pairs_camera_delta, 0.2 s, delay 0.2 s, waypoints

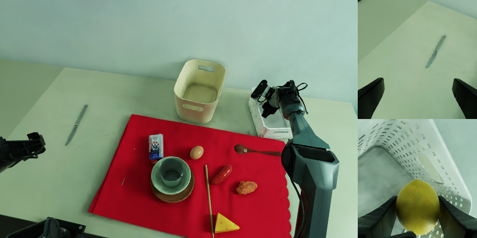R 397 -75 858, 25 0 97, 58 -80 -15, 53. L -427 72 540, -29 -15 95, 92 -32 23, 99. Camera 694, 0 -60 -80

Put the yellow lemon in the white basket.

R: position x=+4 y=-4 z=+8 rotation rx=+1.4 ry=+0.1 rz=-0.1 grip=-5 | L: position x=+1 y=+0 z=+0 rotation rx=+0.5 ry=-0.2 rz=+0.2 grip=+1
